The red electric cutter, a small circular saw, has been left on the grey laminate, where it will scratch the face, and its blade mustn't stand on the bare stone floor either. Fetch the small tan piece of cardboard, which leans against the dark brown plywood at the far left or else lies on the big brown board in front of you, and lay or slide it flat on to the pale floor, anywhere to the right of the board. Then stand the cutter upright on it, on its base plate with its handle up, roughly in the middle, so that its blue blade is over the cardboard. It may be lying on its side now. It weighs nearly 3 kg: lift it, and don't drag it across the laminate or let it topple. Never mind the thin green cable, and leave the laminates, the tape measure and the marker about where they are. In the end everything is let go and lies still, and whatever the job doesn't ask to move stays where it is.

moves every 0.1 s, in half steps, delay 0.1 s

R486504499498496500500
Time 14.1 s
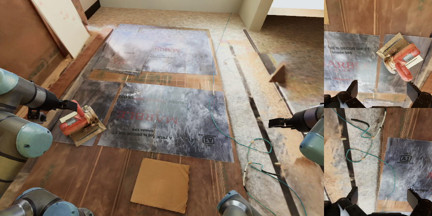C549 R626645358503588548400500506088 L398641375505588548400502507088

R472506498498492498500
R442514497496486498500
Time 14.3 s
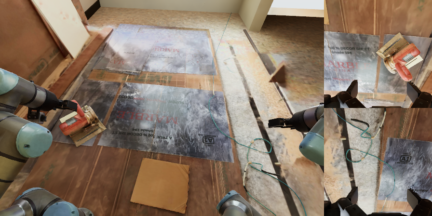C549 R624646358502588547400500504088 L398641375505588548400502507088

R426518496494482496500
R394526493492474495500
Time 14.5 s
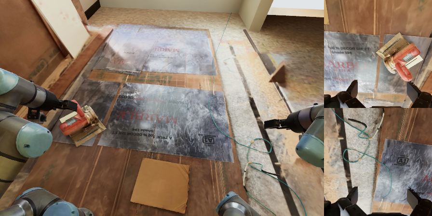C549 R618647357500589546400501498088 L398641375505588548400502507088

R378528492491468493500
R358534492491464493500
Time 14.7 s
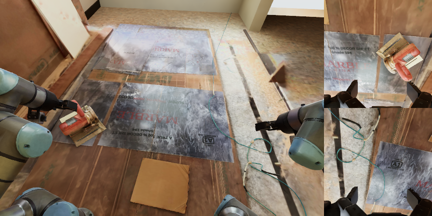C549 R607650356498590543401503488088 L398641375505588548400502507088

R354536492491462493500
R348538491491462493500
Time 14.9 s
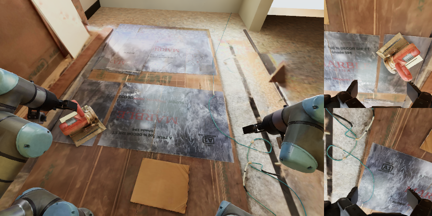C549 R594653356495592540403505477088 L398641375505588548400502507088

R348538491489462493500
R348538491489462491500
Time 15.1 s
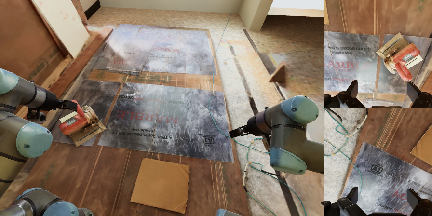C549 R576657355492593535408506462088 L398641375505588548400502507088

R350538491489460493500
R350534491489460493500
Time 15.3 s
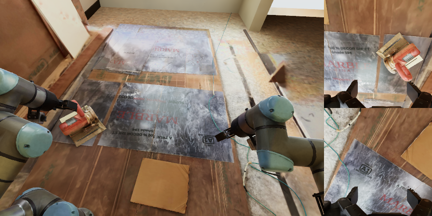C549 R566660354491594531412507453088 L398641375505588548400502507088

R348534491489462493500
R348534491491462491500
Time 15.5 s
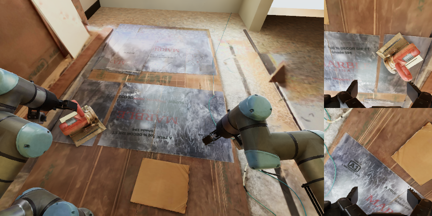C549 R549664353489596525421506440088 L398641375505588548400502507088

R348536491491462493500
R348536491491460493500
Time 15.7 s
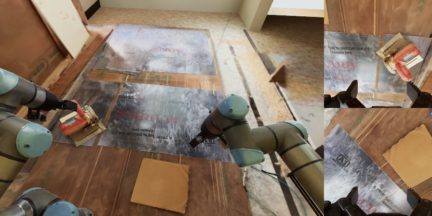C549 R538667352488597522427507432088 L398641375505588548400502507088

R348536491489462493500
R348536491489460491500
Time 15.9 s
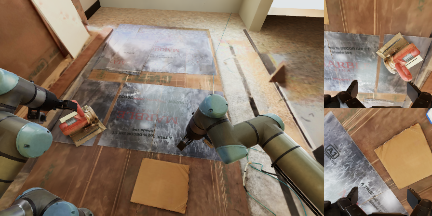C549 R524670351488598517436505424088 L398641375505588548400502507088

R350536491489462493500
R350540491491460493500
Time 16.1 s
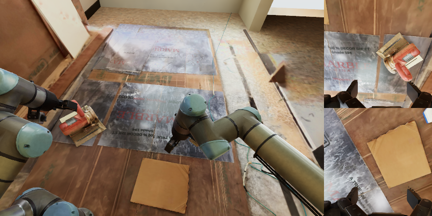C549 R511673351489599512446504416088 L398641375505588548400502507088

R350542489491462493500
R356560490491464491500
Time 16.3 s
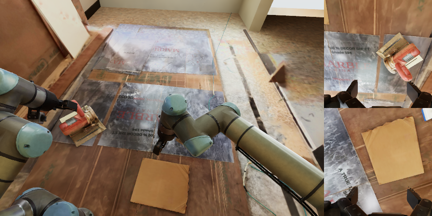C549 R497677350490599508457502410088 L398641375505588548400502507088

R364574488491468491500
R385600488493474491500
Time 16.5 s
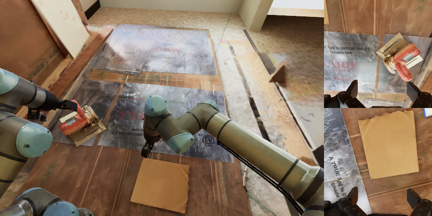C549 R482686349493600503468500405088 L398641375505588548400502507088

R397614487495478494500
R423632487497484494500
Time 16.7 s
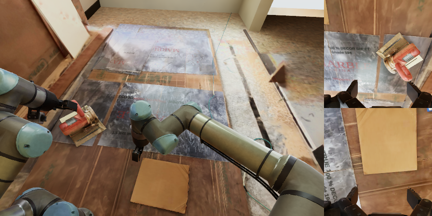C549 R475694348494600501473499404088 L398641375505588548400502507088

R435638488499488494500
R453632488501492492500
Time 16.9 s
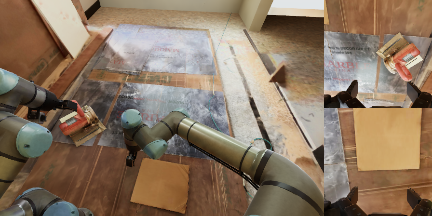C549 R469706347496600500477499403088 L398641375505588548400502507088

R459622488501494494500
R471596491500496496500
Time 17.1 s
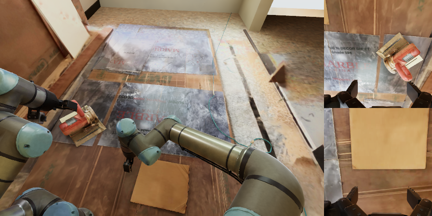C549 R465718346498600500479500402088 L398641375505588548400502507088

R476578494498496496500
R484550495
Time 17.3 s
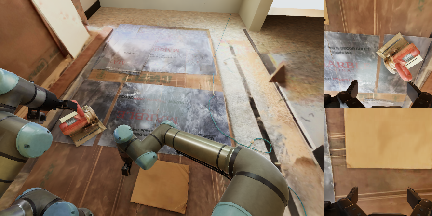C549 R463725345499600500480500402088 L398641375505588548400502507088

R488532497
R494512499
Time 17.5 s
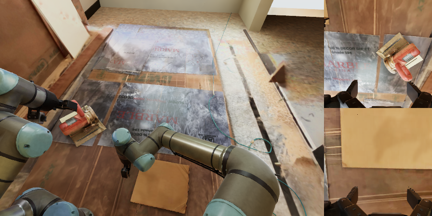C549 R461728345500600500481500402088 L398641375505588548400502507088

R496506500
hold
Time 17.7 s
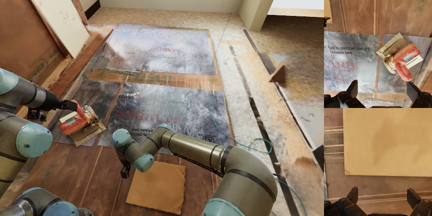C549 R461729345500600500481500402088 L398641375505588548400502507088

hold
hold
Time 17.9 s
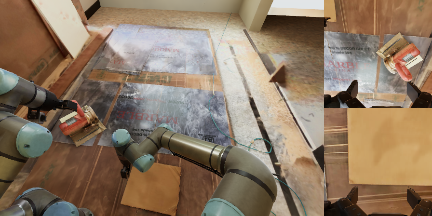C549 R461729345500600500481500402088 L398641375505588548400502507088

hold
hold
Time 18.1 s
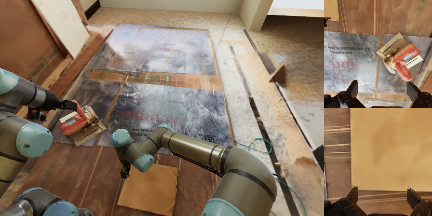C549 R461729345500600500481500402088 L398641375505588548400502507088

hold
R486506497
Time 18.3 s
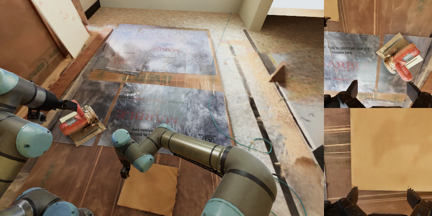C549 R461729345500600500481500402088 L398641375505588548400502507088

R474512494
R447524487
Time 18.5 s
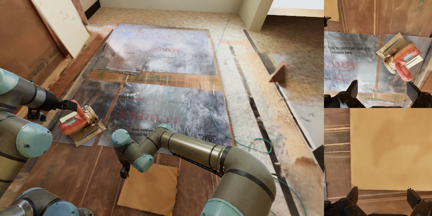C549 R459730344500600500481500402088 L398641375505588548400502507088

R431532484
R429548482
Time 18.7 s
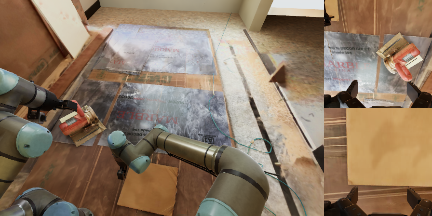C549 R451734342500600500481500402088 L398641375505588548400502507088

R443558485
R469560491
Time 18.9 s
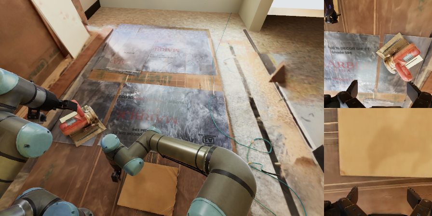C549 R447738341500600500481500402088 L398641375505588548400502507088

R486552499
R506540499
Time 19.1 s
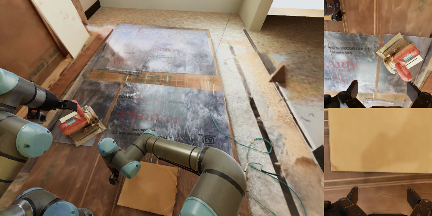C549 R445743341500600500481500402088 L398641375505588548400502507088

R512532497
R533518495
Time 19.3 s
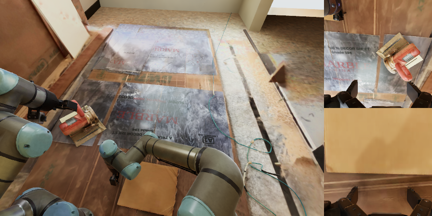C549 R447746340500600500481500402088 L398641375505588548400502507088

R547508494
R571500494
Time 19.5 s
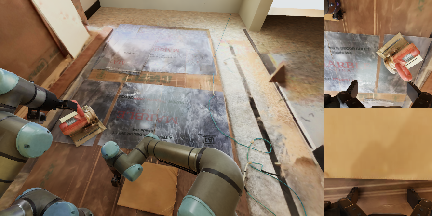C549 R450747340500600499481500402088 L398641375505588548400502507088

R583496497
R602496499502498500500
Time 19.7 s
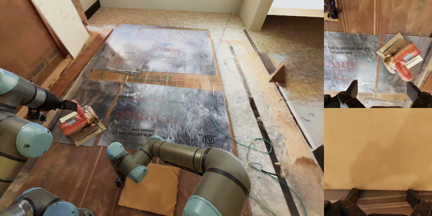C549 R457747339500600499481500402088 L398641375505588548400502507088

R613496498
R619498496500496500500
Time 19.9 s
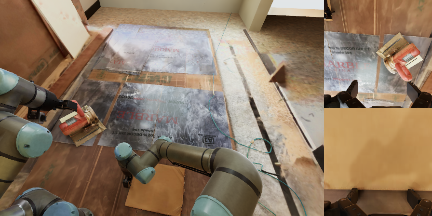C549 R467747339500600500482500402088 L398641375505588548400502507088

R619496496
R617498494500496500500
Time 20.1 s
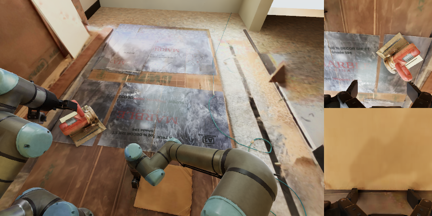C549 R481747338500600500483500401088 L398641375505588548400502507088

R617496494
R617498494500496500500
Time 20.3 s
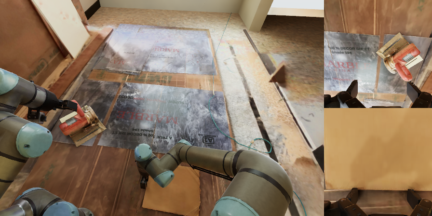C549 R491747338500600500484500401088 L398641375505588548400502507088

R617498494500496500500
R617498492
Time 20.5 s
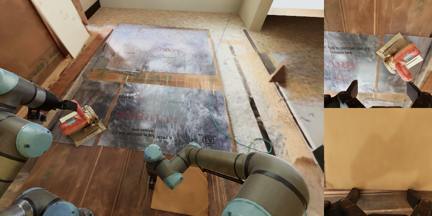C549 R499747337501600500485500401088 L398641375505588548400502507088

R617498492500496500500
R617498492
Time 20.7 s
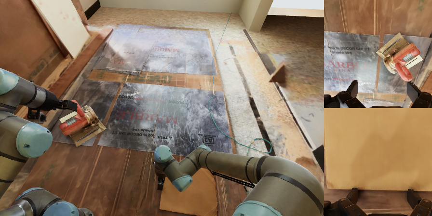C549 R510747336501600500486500401088 L398641375505588548400502507088

R617498490500496500500
R617498490500496502500
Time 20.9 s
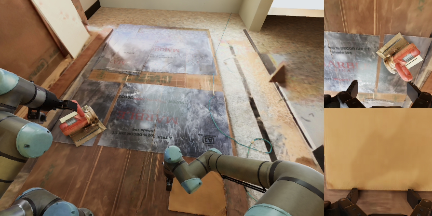C549 R521747335501600500487500401088 L398641375505588548400502507088

R617498490
R615500490500496500500
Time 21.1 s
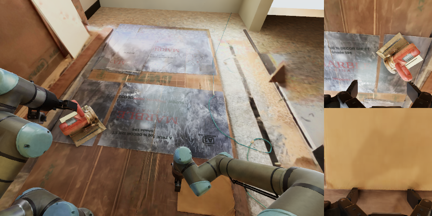C549 R531747334500600499489499401088 L398641375505588548400502507088

R615500488
R617500488502496500500
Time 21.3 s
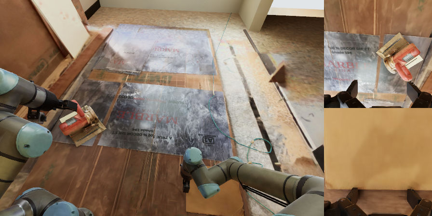C549 R542747333501600499490500401088 L398641375505588548400502507088

R617498488
R615498488500496500500
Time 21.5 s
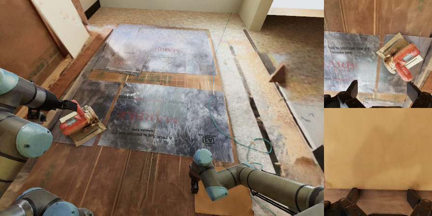C549 R555747332500600500491500400088 L398641375505588548400502507088

R615498488
R617500488
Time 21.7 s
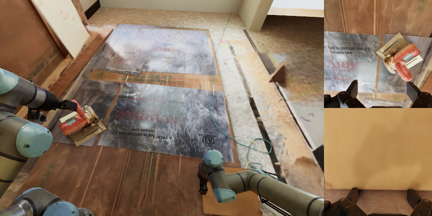C549 R563747331500600500492500400088 L398641375505588548400502507088

R617500490
R617500490
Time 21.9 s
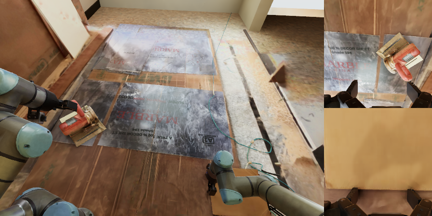C549 R574747330500600500492500400088 L398641375505588548400502507088

R615500490
R617500490 L495506510498496500500
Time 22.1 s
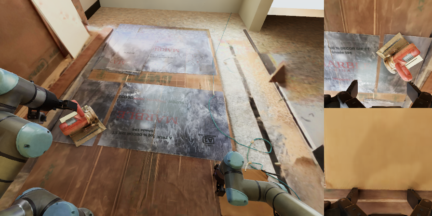C549 R584746329500600500492500400088 L398641375505588548400502507088

R615500490 L490512521496492500500
R617500490 L478522542492482497500
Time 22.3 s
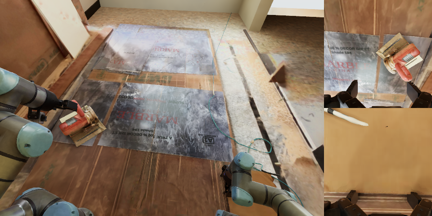C549 R595746329500600500492500400088 L398642376504588547400502504088

R615500490 L473526554492478497500
R613500490 L464538573488470495500
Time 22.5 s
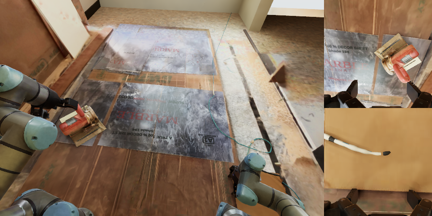C549 R608746328500600500492500400088 L395646382501590544400503495088

R611500489 L459544585486466497500
R601502491 L452552596482460494494
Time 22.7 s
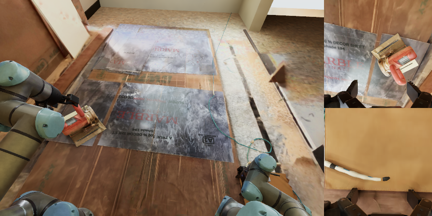C549 R616746327500600500492500400088 L392649388498591541401504487088

R597500492 L452552598482460496494
R574472500 L449552600484458495492
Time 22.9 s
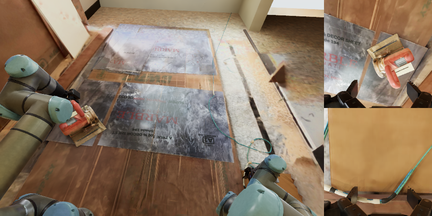C549 R627746326500600500492500400088 L386655399494594534404504471082

R560442507 L449552600484458495500
R535402517 L450552598484458495500
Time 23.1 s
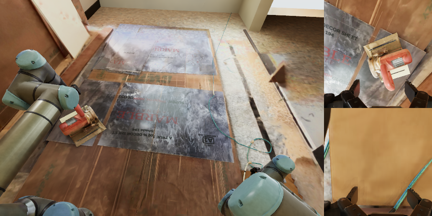C549 R631742326500600500492500400088 L383658406492595530408504461080

R526384520 L452554598482460494500
R518368526 L452556596482460496495
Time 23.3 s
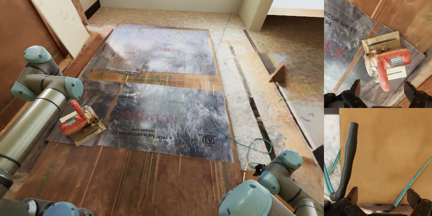C549 R633732328500600500492500400088 L379663415490597523414503450080

R518370526 L452558594484462497495
R516374525 L462570571488472497495
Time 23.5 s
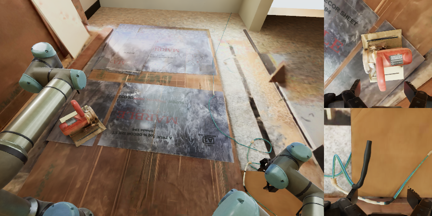C549 R635720330500600500492500400088 L374668424488598517421501439076

R516380523 L472580550492482497500
R512400519 L482576525496492498500
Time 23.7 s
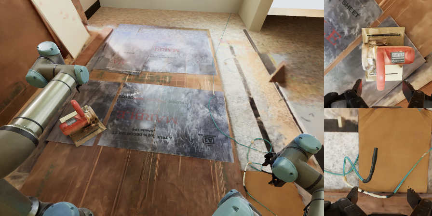C549 R636709333500600500492500400088 L371675429488598513425500434075

R511418515 L487568513
R505448510 L494546503
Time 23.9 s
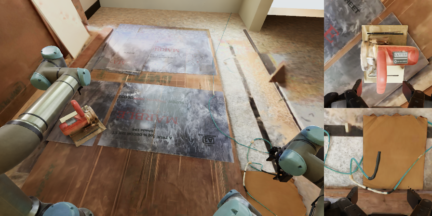C549 R638701334500600500492500400088 L370681431489599513426500433075

R503466506 L496532504
R500486502 L498514502
